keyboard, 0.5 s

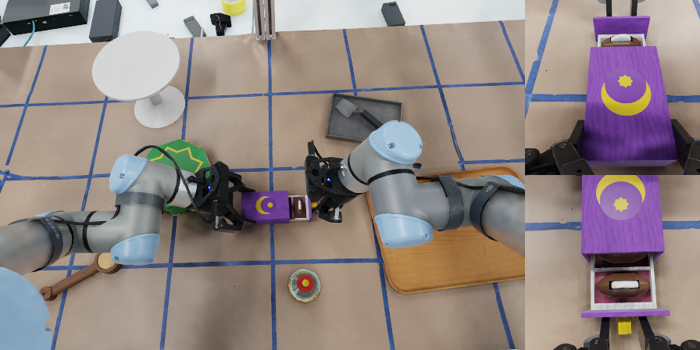R 86 768 262, -34 94 -2, -3 1 100, 25. L -68 767 258, 71 71 2, 2 0 -100, 71. Camera 796, -5 91 41, 100 5 0

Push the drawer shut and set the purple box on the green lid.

R> a28 f1 s1 L> x20
